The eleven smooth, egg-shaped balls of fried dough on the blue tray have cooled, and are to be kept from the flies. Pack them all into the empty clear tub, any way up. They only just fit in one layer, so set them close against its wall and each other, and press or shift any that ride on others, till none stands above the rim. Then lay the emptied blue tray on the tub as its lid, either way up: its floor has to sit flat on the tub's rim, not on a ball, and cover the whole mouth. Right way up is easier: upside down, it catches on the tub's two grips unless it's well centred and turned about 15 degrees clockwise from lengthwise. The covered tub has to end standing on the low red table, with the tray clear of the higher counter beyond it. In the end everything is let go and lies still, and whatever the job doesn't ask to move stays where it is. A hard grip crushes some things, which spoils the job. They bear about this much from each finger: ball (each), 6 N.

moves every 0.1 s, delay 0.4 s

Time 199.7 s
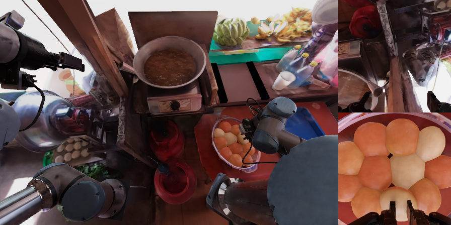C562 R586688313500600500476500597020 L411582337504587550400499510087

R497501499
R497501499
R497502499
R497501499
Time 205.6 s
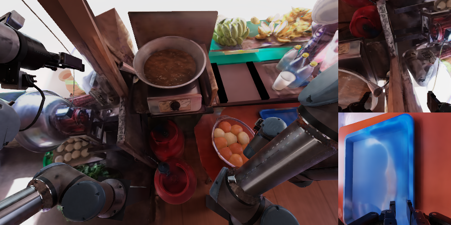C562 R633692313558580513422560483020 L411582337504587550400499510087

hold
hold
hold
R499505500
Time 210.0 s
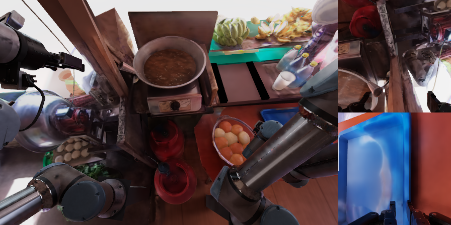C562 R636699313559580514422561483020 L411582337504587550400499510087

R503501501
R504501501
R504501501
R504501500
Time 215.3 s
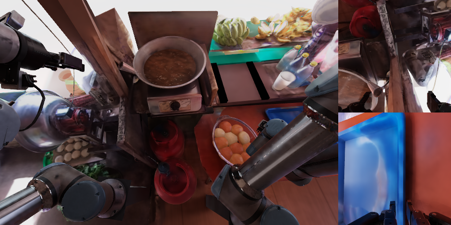C562 R642700314559580513422560483020 L411582337504587550400499510087

R502503500
R503503501
R503503501
R503503501
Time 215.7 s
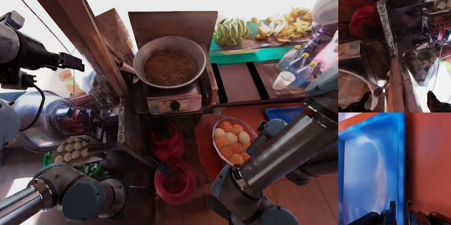C562 R642701314559580513422560483020 L411582337504587550400499510087

R503503501
R503503500
R502503500
R502503500
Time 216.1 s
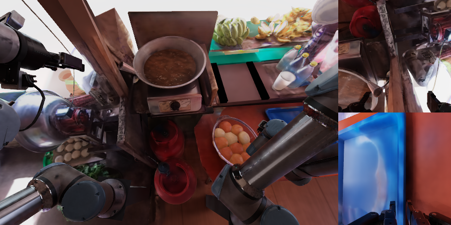C562 R643701315559580513422560483020 L411582337504587550400499510087

R503503500
R503503501
R503503501
R503503501
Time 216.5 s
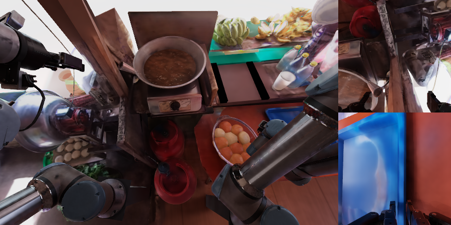C562 R643702315559580513422560483020 L411582337504587550400499510087

R503503501
R502503500
R502503500
R502503500
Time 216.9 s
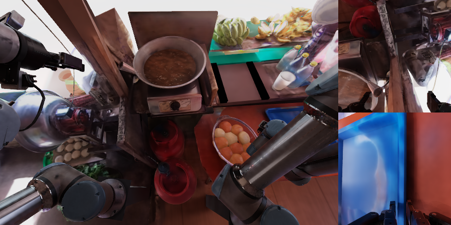C562 R644703315559580513422560483020 L411582337504587550400499510087

R503503501
R502502501
R502502501
hold
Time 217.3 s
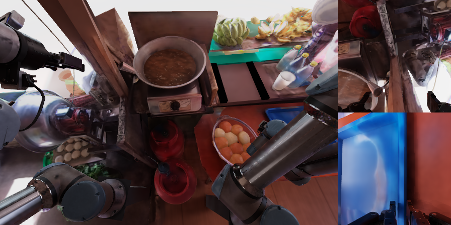C562 R644703315559580513422560483020 L411582337504587550400499510087

hold
hold
hold
R501500500501500501480
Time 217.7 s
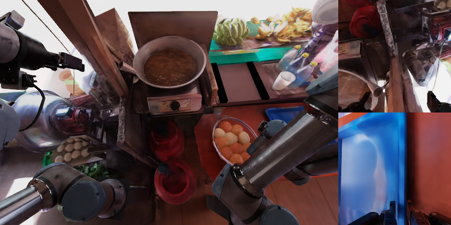C562 R644704315559580513422560483020 L411582337504587550400499510087

R500500500501500501480
R500500500500500501480
hold
R499499499500500500488
R499500499500500500488
R500500499500500500488
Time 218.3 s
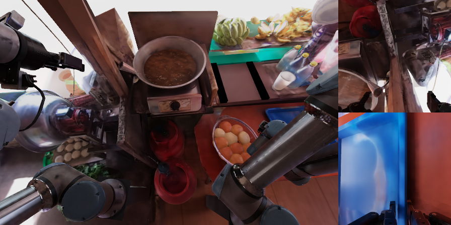C562 R645704315559580513422560483016 L411582337504587550400499510087

hold
hold
hold
hold
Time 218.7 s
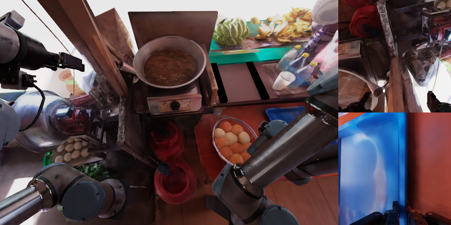C562 R645704315558580513422560483011 L411582337504587550400499510087

R500489500
R500479500
R500461500
R500447500
R500436500
R500430500
R487425497
R474421494
R475439495
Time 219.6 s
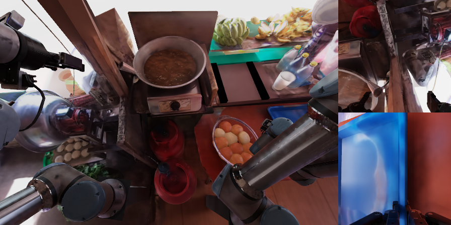C562 R645696315558580513422560483011 L411582337504587550400499510087

R479458495
R487476497
R493488498
R496495499
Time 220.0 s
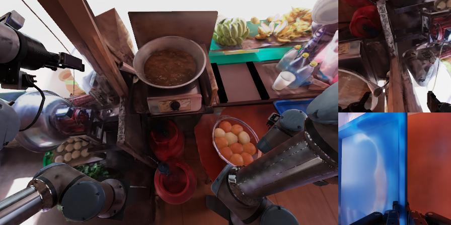C562 R643679315558580513422560483011 L411582337504587550400499510087

R498498500
hold
hold
hold
